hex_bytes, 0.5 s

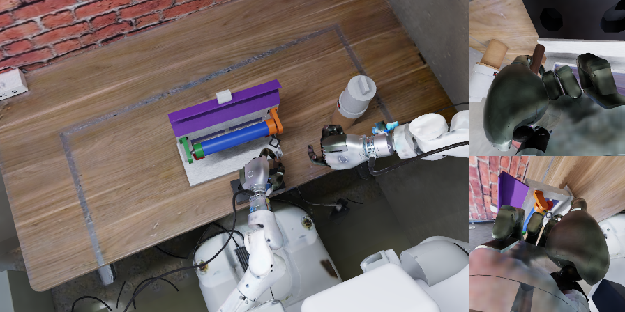R 240 1078 379, -16 88 44, 94 0 34, 60, tips 37 -127 243, 38 -199 244, 32 -140 150, 53 -143 142, 67 -149 120. L 131 1250 375, 57 65 50, -66 1 75, 17, tips -5 152 235, -5 181 234, 4 149 142, 22 153 132, 41 163 118. Camera 1357, 0 95 30, 100 0 0

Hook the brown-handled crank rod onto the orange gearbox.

8008008008008008005938008008008008008008008008008008008008008008007E58E9861819804816FFF800800800800800800800800800800800800800800800
